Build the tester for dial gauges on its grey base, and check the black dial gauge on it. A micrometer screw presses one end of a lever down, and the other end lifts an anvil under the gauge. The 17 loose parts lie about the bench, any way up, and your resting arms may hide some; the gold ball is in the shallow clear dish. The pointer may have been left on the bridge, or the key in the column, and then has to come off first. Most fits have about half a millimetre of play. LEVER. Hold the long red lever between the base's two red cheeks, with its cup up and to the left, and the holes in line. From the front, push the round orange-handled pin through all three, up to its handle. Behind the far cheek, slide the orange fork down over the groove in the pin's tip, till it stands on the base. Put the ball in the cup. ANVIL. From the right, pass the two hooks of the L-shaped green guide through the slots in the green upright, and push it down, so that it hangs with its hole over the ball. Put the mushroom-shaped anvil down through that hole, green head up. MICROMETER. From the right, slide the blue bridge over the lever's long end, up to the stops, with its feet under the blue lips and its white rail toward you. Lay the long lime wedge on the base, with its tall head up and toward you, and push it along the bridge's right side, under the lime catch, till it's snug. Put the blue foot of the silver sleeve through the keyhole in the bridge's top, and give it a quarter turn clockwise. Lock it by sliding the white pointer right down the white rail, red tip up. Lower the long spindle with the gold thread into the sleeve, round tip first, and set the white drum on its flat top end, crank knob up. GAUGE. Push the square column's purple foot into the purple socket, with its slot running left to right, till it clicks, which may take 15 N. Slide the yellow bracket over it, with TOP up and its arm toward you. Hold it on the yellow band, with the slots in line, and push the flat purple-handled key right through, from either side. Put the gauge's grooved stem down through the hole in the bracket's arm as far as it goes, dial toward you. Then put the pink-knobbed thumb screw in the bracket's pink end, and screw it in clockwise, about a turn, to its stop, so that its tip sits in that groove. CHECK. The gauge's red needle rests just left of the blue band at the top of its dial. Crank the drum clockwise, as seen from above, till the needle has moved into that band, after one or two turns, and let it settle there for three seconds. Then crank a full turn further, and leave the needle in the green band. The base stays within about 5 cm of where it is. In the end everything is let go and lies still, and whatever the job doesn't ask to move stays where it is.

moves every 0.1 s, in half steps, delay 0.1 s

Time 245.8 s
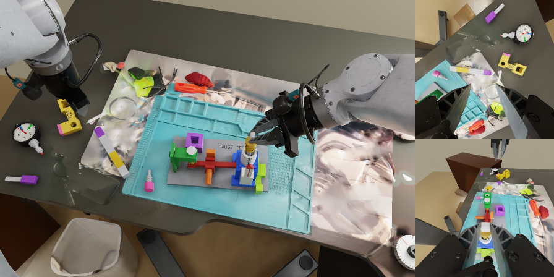C562 R521656333426567501505504600015e583559278 L427661357501600499433501574045e427554290

hold
hold
hold
hold
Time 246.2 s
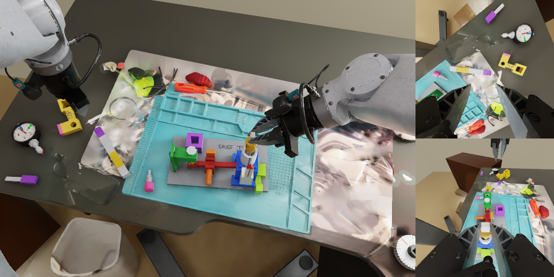C562 R521656333426568501505505600015e583559278 L427661357501600499433501574045e427554290

R502498498
R503496495500504500490
R503498495
hold
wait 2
